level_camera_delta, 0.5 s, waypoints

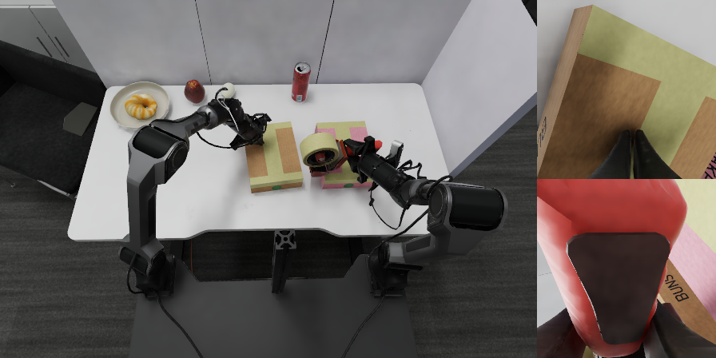R 232 776 498, -48 35 80, 5 93 -37, 31. L -22 861 578, 39 91 16, 77 -41 49, 0. Camera 934, 1 89 46, 100 -1 0

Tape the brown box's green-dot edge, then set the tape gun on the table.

R458468500515485486469 L498489494497501501500
